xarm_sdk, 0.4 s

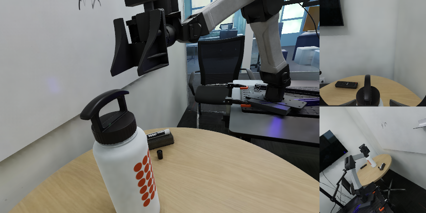R 588 -61 297, 90 44 -2, 44 -90 -1, 60. Camera 710 212 354, -50 -75 -42, -79 60 -12
arm.set_servo_cartesian([588.3, -60.9, 297.3, -151.0, -88.4, -2.9])
arm.set_gripper_position(688)

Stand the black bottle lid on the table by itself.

arm.set_servo_cartesian([598.4, -45.5, 303.1, -191.0, -89.9, 39.2])
